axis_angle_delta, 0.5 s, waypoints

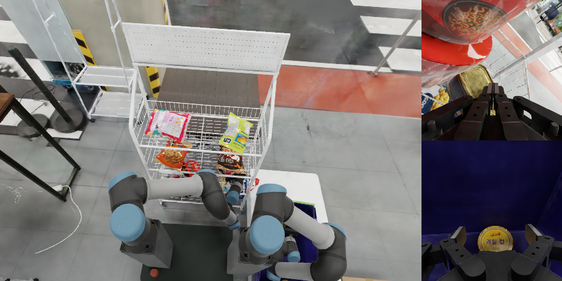R 270 -580 312, 84 -7 -54, -8 -100 0, 85. L 570 -250 454, 87 -25 -43, 14 -71 69, 1. Camera -196 -40 1943, 57 2 -82, 8 -100 3

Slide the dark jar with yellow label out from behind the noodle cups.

right position: 0.0 0.0 0.0; gripper: 8.5
left position: -3.7 0.6 -0.2; rotation: 0.03 0.01 -1.00 14.7; gripper: 0.0
